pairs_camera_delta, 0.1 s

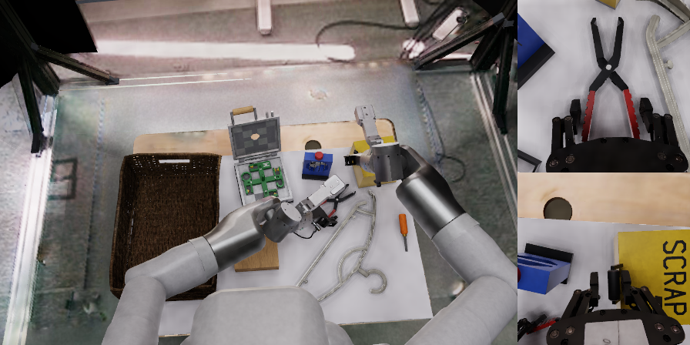R 262 -42 1258, -7 -9 99, 99 -15 5, 25. L 182 103 1287, 52 -6 85, 63 71 -33, 63. Camera 1238, -2 -41 -91

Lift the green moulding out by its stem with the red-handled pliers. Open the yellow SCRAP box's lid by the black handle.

R: position x=+2 y=-1 z=-1 rotation rx=+0.0 ry=+0.1 rz=+0.0 grip=-17 | L: position x=+0 y=+0 z=+0 grip=-16
